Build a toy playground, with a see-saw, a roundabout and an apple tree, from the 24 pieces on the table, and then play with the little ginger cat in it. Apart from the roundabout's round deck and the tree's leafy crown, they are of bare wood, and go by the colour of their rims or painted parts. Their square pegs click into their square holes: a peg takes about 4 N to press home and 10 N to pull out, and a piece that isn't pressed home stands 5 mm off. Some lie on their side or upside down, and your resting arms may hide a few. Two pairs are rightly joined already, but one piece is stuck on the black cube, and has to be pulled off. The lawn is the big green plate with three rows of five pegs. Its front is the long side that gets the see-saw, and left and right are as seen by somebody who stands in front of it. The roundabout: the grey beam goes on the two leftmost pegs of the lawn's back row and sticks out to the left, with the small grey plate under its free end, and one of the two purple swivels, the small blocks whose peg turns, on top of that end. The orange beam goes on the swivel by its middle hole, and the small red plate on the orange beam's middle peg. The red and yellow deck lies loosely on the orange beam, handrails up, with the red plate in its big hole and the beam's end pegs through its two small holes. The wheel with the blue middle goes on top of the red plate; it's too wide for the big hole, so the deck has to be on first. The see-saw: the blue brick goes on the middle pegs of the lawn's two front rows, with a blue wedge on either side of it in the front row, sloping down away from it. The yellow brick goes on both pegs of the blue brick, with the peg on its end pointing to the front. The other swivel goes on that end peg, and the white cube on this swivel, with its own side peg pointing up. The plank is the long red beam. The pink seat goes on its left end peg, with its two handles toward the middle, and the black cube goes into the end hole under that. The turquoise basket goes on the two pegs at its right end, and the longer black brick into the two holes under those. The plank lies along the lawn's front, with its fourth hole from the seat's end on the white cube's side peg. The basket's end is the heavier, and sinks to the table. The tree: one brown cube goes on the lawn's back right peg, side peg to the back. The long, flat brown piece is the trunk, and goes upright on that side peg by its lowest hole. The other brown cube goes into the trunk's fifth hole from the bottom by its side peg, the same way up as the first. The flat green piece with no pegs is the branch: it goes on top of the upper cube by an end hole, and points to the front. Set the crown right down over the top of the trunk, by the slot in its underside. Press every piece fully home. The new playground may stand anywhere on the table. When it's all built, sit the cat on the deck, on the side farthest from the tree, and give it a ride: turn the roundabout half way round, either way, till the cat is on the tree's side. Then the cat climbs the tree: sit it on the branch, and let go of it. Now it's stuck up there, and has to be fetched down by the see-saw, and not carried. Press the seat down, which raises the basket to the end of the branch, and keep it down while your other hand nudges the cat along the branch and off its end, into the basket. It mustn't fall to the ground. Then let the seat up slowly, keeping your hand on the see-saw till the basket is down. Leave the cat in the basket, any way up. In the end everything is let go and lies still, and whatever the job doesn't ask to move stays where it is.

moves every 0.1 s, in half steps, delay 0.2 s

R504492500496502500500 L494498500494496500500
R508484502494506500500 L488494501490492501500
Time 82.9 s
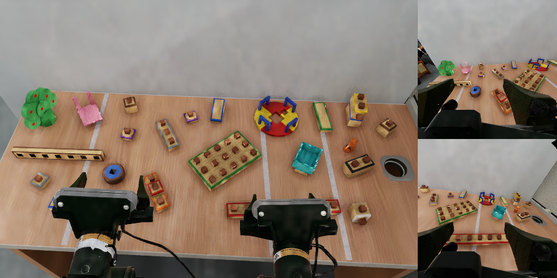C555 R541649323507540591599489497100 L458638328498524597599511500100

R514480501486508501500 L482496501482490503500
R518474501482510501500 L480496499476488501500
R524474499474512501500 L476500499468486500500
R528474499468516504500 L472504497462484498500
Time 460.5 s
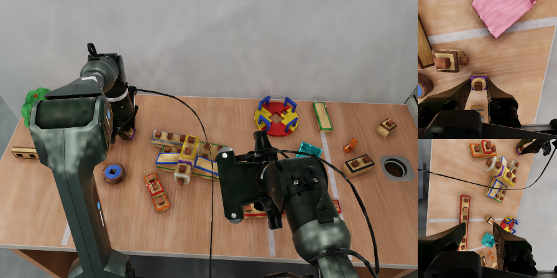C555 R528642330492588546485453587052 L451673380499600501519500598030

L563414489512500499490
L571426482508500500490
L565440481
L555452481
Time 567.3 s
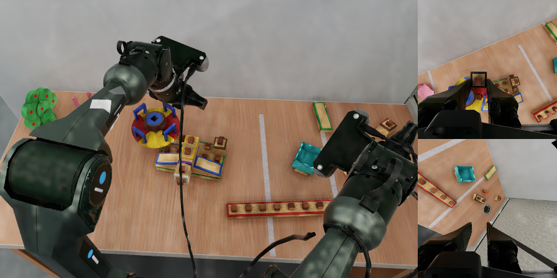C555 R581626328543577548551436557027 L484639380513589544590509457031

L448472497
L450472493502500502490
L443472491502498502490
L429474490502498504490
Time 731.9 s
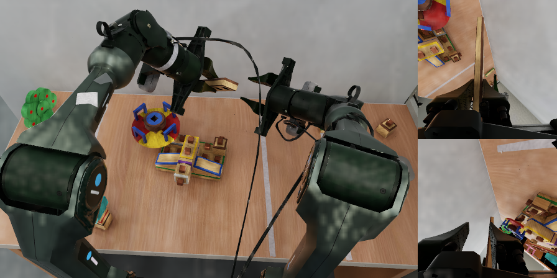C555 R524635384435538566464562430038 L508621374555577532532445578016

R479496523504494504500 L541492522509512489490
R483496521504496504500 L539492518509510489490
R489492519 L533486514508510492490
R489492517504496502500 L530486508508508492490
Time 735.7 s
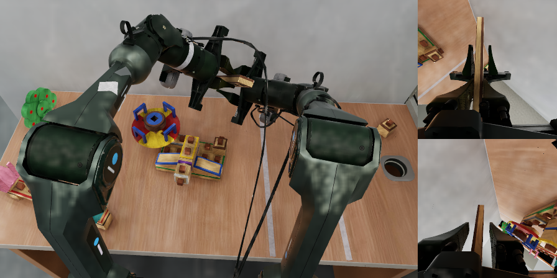C555 R511640395429536561468561427038 L517624379563571531533439572015

R502504506
R504504504500504500462
R504504504500504500462
R506504504500504500476
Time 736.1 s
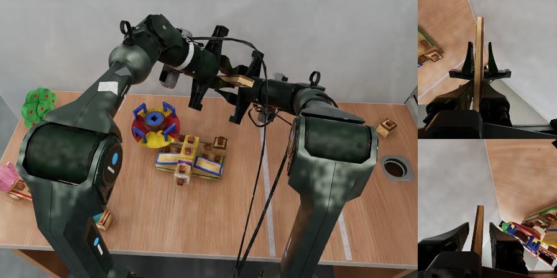C555 R511641395430536561468561427024 L517624379563571531533439572015

R506506502500502498485
R504506502498502498485
R504506502498502498485
R504504502
R504504502
R504504502
R504504502
R502504502
hold
L500502500500500500524
L500502500500500500524
L500502500500500500518
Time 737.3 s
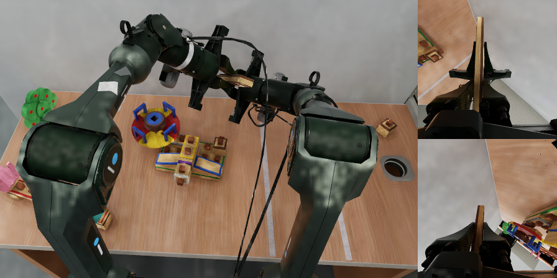C555 R511641396430536562467561428015 L517624379563571531533439572019

R494492494
R492488494504494504490
R492490494504496504490
R494490494
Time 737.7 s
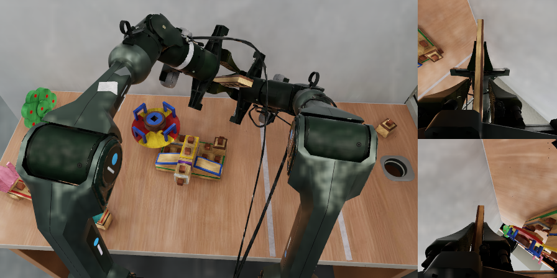C555 R512642396432538563466560427015 L517624379563571531533439572037

R496494498
R498494498
R500496500 L482486493
L465470486
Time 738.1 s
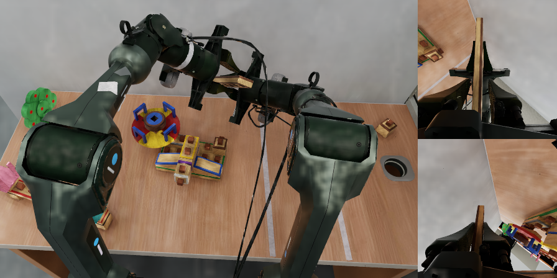C555 R511642396430536562468561428015 L517624379563571531533439572037

L457456480
L453450482502498500500
R491504490492494500490 L457448486510498503516
R483510485484488499490 L459448488518496507516
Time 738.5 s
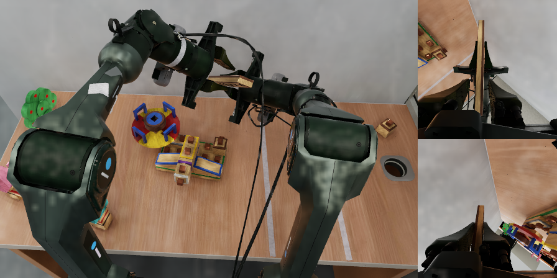C555 R511642396430536562467561428015 L512619376564570530533439572037

R477518477472484497490 L463458484521498513509
R477524477466480494490 L465470480521500517500
R481536475459482490490 L465492474521504527500
R487544475455484486490 L464506468524508533500
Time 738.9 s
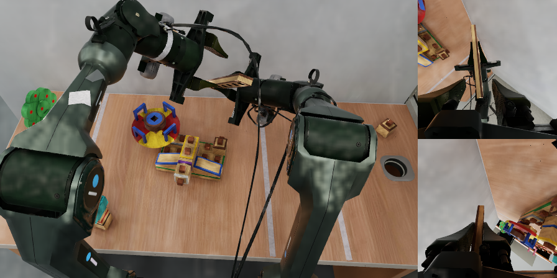C555 R508642393427542553472553420015 L508610373561570537535434566053

R499548476455488480490 L464522466524512539500
R507548478455492478490 L468532466524516541500
R517548481457498474490 L470540470522518543500
R525548483456502472490 L472544471520520543500
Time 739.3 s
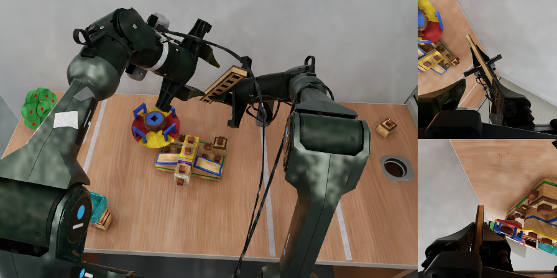C555 R507648389427558535482534408015 L503613366551575541551435556053

R531546484458506470490 L473546473518522543500
R537544484460508468490 L473548475518522543500
R539540482466510470490 L473548479518524541500
R537538482468512472490 L473548481518524541500
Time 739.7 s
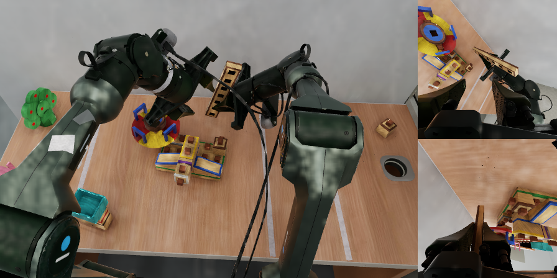C555 R510653386436574521485515402015 L499621359538582542571445543053

R531532478475510475490 L475546483518526541500
R523528477479508481490 L477546485518528539500
R515520485487506487490 L477546487518530539500
R510512493494504492490 L479546489516530537500
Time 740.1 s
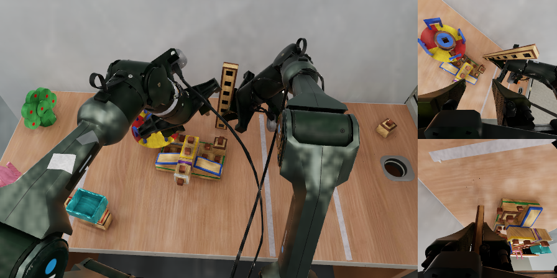C555 R514657381447584512482502402015 L496629355527586543587459528053

R508508498498502494490 L482546491516532537500
R506506500 L483546491516534537500
R506506500 L486546493516536535500
R506506500 L488546495516534533500
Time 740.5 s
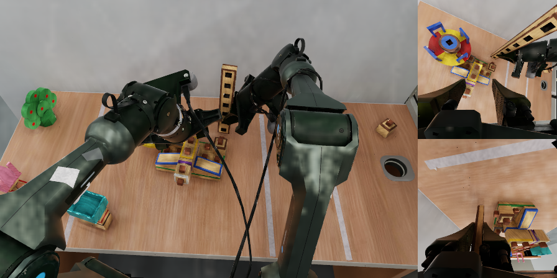C555 R515658381448585510481501402015 L493638351517588544597476509053

R504504500 L492530500513524521500
R504504502 L496526504511522517500
L498522506511520513500
L500524504511520513500
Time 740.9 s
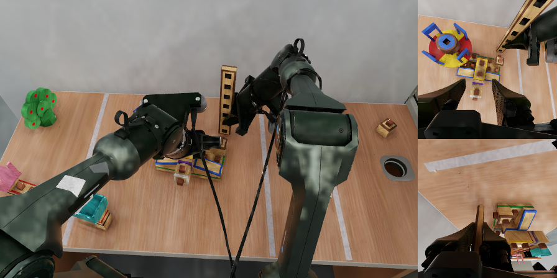C555 R515659380450586509481500402015 L491645349512588546599490494053

L500520504509514512500
L500518506506510508500
L500516508504508506500
L502518508502506504500
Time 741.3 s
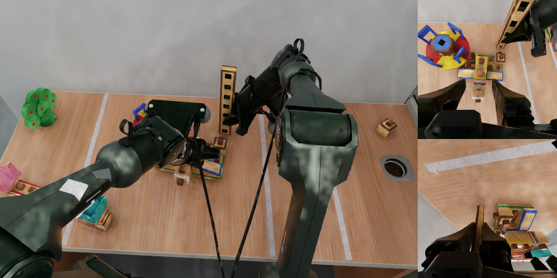C555 R515659380450586510481500402015 L490648349511587548599497485053

L502520508502508506500
L500522508502508506500
L500518508502506506500
L500514508502504504500
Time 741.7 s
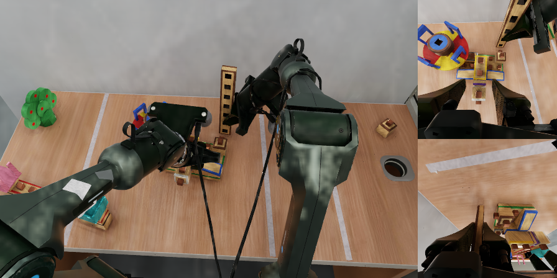C555 R515659380450586510481500402015 L490651349511587549598498482053

L502508508
L502506506
L502506506
L500504506
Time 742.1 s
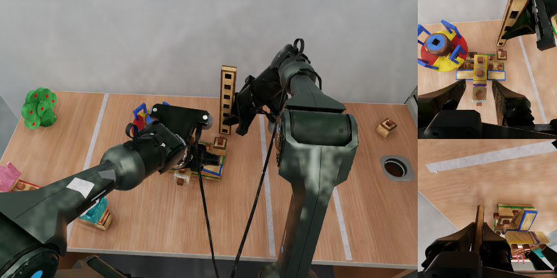C555 R515659380450586510481500402015 L490652349510587549598499480053

L500504504
hold
hold
hold
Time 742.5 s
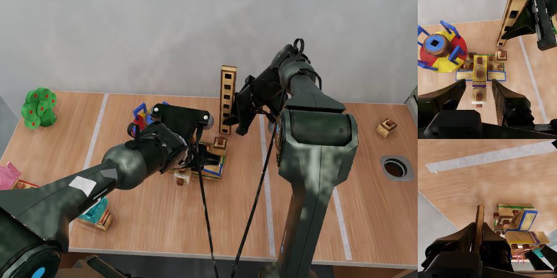C555 R515659380450586510481500402015 L491652350510586549598500480053

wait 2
L500514508
L503524516
L501526518
L501522516
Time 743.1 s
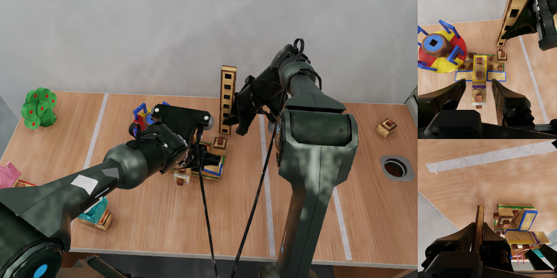C555 R515659380450586510481500402015 L491654350510587549598500479053

L499520516
L499518514
L497516512
L497512510
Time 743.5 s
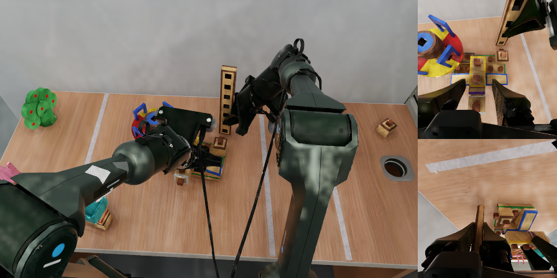C555 R515659380450586510481500402015 L492658353511587549598500479053

L497510510
L497512510
L496512508
L496508506
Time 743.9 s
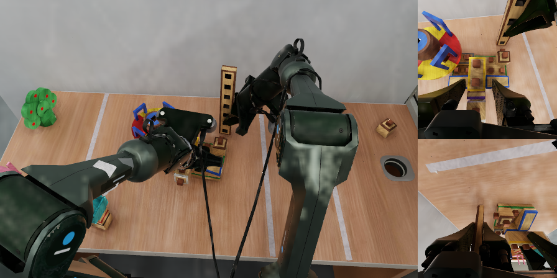C555 R515659380450586510481500402015 L492660354511587549598500479053

L496502504
L496500502500498500460
L494500502500498500460
L494500502500498500461
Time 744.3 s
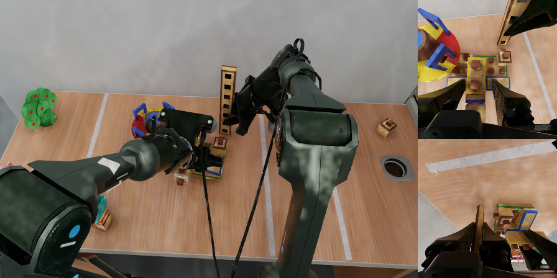C555 R515659380450586510481500402015 L492661354511587549598500479040

L498498502500500500470
L498500502500500500470
L498500502500500500470
hold
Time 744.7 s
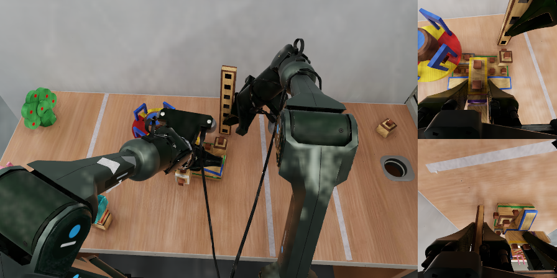C555 R515659380450586510481500402015 L492661355510586549598500479031

hold
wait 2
R498498494
R495498488498502502490
R493496482
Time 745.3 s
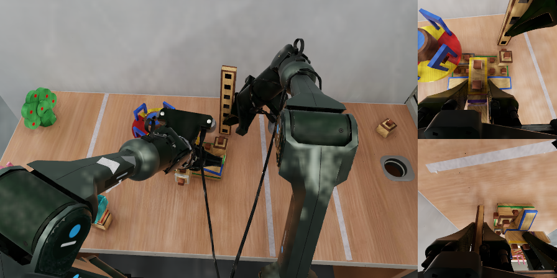C555 R515659380450586510481500402015 L492661355511586549598500479031

R493494480498504502490
R493494486
R494494494
R494496498
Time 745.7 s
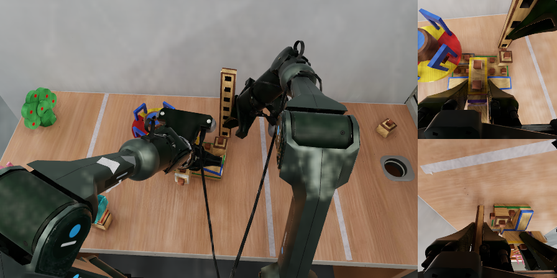C555 R515659378450586510480499402015 L492661355511586549598500479031

R494496498
R494496498
R494496498
R494496498
R496496498
hold
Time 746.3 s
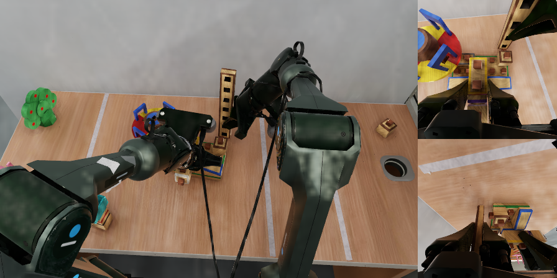C555 R515659378450586510479499402015 L492661355511586549598500479031

hold
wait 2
R500500494502498500490
R497500490
R497500490
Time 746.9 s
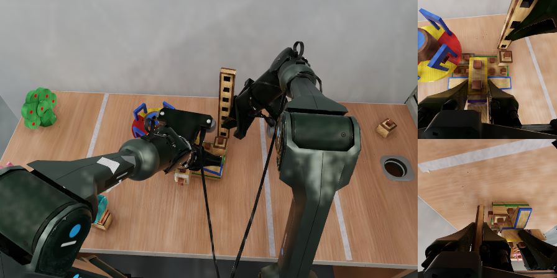C555 R514658377449586510479499402015 L492661355511586549598500479031

R498500494
hold
hold
hold
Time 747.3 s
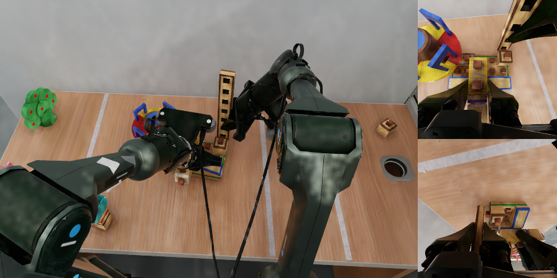C555 R514658376449586510479499402015 L492661355511586549598500479031

hold
R498500498
R498500494
R498500492
R497500490
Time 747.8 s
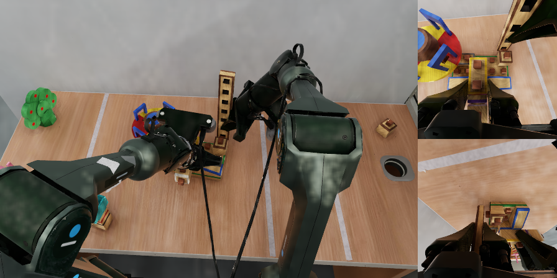C555 R514658376449586510480500402015 L492661355511586549598500479031

R497500488
R497500486
R497500490
R500500496
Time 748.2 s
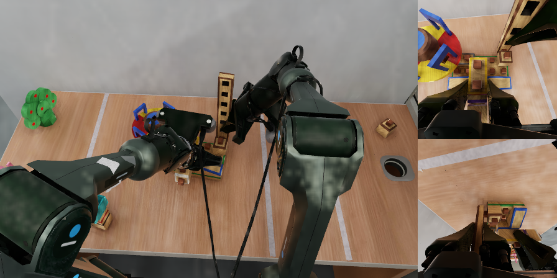C555 R513658374449586510480500402015 L492661355511586549598500479031

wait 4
R495504480492494502490 L504492506504500496490
R490506462486490503490 L511486513508500492490
R485508445478488505490 L515478521511500489490
R480508427470484508490 L522470529515500485490
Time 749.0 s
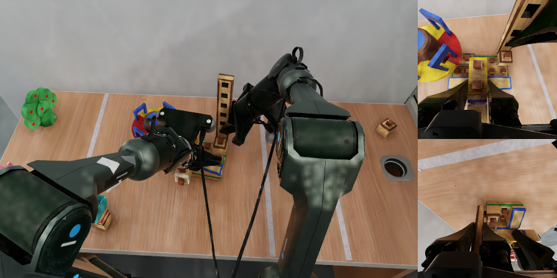C555 R513658373450586511480501402015 L492661355511586549598500479031

R480508431474486503490 L521472527513498485490
R481508439478488501490 L521472525513498485490
R483508439482486505490 L521472525513498485490
R485510439486486509490 L521472525513498485490
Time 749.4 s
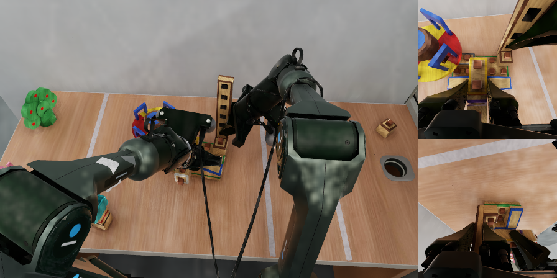C555 R513658372449586510481500402015 L492661355511586549598500479031

R483510439478490505490 L521472525513498485490
R481510441470496502490 L521472525513498485490
R485512449468494506490 L521472525513498485490
R490510458468492510490 L521472525513498485490
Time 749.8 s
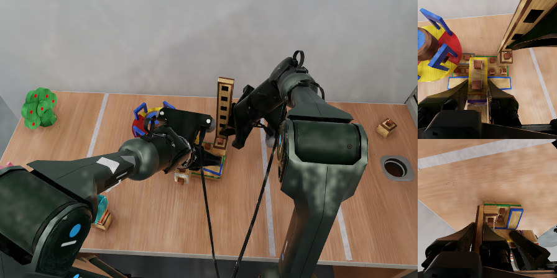C555 R513658372449585513479502402015 L492661355511586549598500479031

R490512464472488505490 L521472525513498485490
R488512471476484499490 L521472525513498485490
R488510459480480503490 L521472525513498485490
R487508443484478509490 L521474523511500487490
